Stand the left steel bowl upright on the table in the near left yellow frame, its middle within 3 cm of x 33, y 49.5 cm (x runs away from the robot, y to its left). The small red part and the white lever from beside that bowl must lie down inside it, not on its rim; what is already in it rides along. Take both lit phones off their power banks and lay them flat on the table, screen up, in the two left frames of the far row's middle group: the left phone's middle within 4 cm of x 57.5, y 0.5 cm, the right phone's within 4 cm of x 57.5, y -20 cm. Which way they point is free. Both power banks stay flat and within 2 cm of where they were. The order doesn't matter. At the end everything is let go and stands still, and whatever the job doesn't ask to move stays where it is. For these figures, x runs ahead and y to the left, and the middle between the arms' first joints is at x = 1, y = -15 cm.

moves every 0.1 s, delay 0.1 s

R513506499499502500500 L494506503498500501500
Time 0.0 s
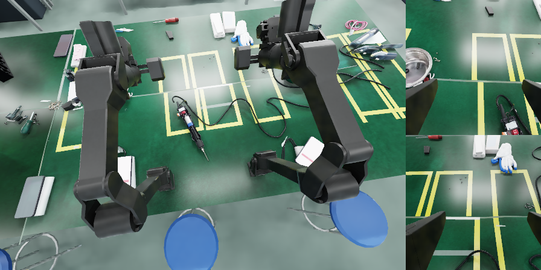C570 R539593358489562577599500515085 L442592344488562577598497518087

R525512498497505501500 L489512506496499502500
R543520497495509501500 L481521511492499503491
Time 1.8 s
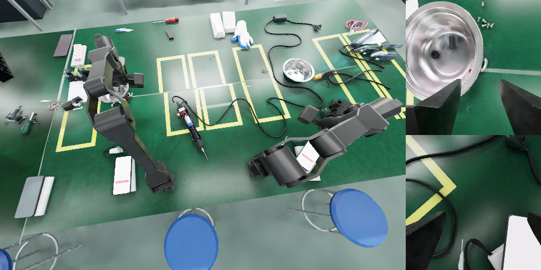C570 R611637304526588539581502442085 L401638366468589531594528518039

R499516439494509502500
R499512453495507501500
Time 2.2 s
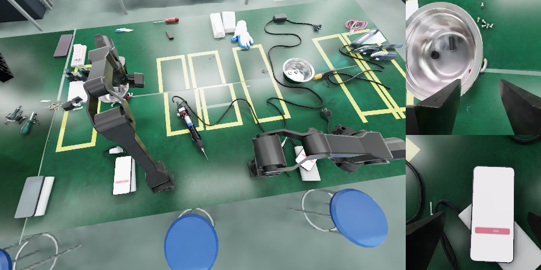C570 R611642285528591531575500433085 L401638366468589531594528518039

R500502494
hold
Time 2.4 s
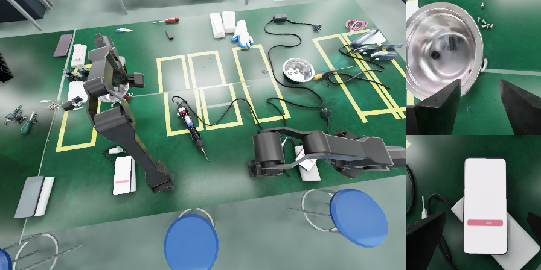C570 R611642284528591530574499433085 L401638366468589531594528518039

hold
hold
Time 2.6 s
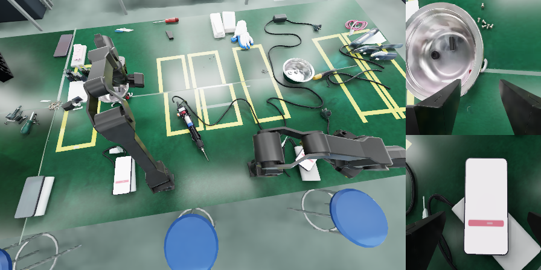C570 R611643284528591531574499433085 L401638366468589531594528518039

hold
R506513503 L496510509
R513526507500501500500 L492519518
R513534507 L490526520
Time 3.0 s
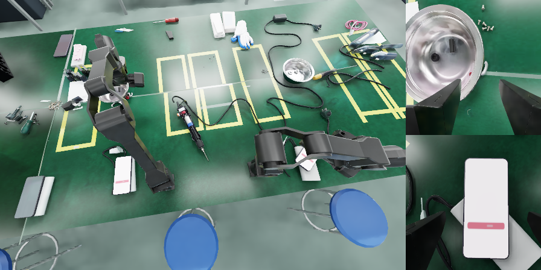C570 R613647285528591531574499433085 L399642370468589532594528518039

R509534505500501500500 L490528519
R504526502 L491525513
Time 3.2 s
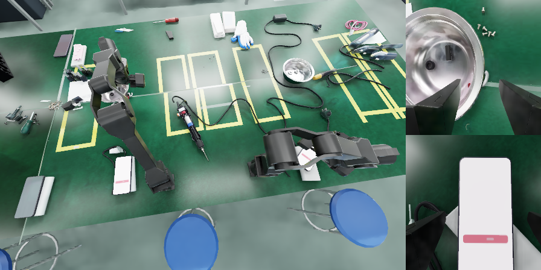C570 R615654286529591530574499433085 L397647373468589531594528518039

R502517501 L492521509
R500508500499501500460 L496512504500500501461
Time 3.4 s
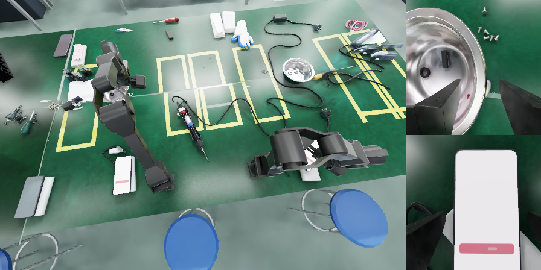C570 R615658286529591530574499432085 L395651375468589531594528518039

R500503499499501500460 L498504501500500501461
R500500499500500501460 L500501499500500500476
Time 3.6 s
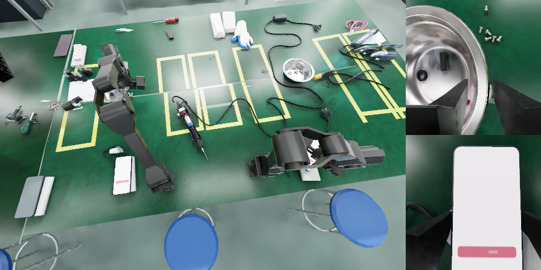C570 R615659287529591530573499432068 L395652375467589531594529518011

R500500499500500500460 L500501499500500500489
R500500500500500500460 L500502499500500500490
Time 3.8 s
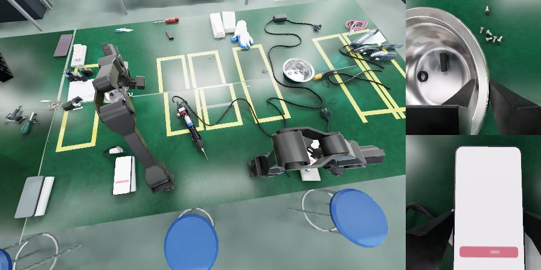C570 R615659287528591531574500432068 L395652375467589532594529518011

R500500500500500500460 L500501500500500500490
R501488499 L501491500
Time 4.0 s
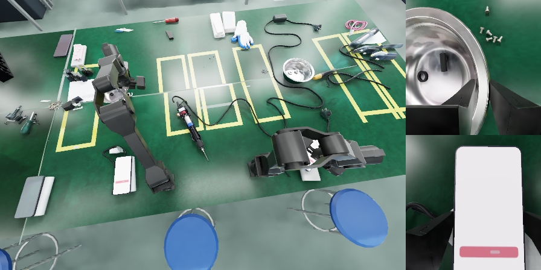C570 R615659287528591530574500432068 L395652375466589532594529518011

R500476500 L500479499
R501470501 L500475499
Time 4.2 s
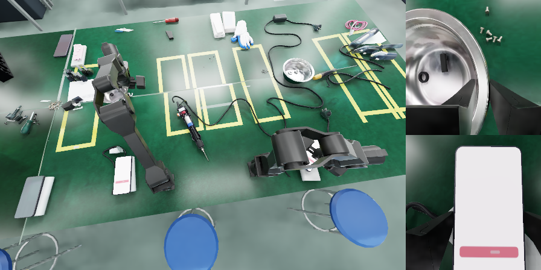C570 R615654286528591529573499432060 L395649375467589531594528518011

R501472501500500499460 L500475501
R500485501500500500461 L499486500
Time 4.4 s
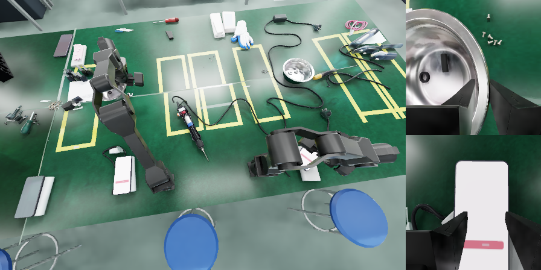C570 R615649286529591530573499432017 L395644375467589531594528518011

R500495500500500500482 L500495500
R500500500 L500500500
